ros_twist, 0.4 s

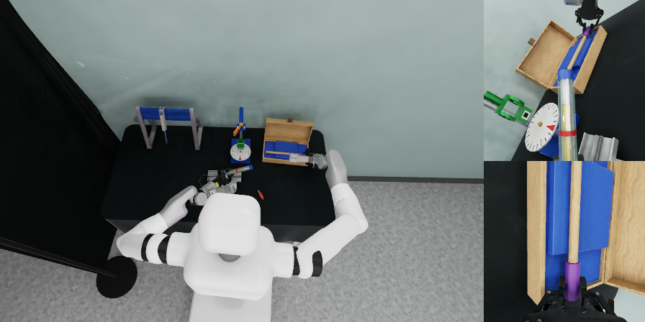R 630 -337 63, 60 25 -76, 79 -2 62, 18. L 472 61 90, 78 -53 -34, -59 -42 -69, 24. Camera -157 -39 1333, 49 3 -87, 8 -100 1

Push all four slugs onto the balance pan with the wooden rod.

right_twist: {linear: {x: -0.003, y: -0.002, z: 0.033}, angular: {x: 0.00, y: 0.00, z: 0.00}}
right_gripper: {position: 0.006}
left_twist: {linear: {x: 0.000, y: 0.000, z: 0.000}, angular: {x: 0.00, y: 0.00, z: 0.00}}
left_gripper: {position: 0.005}
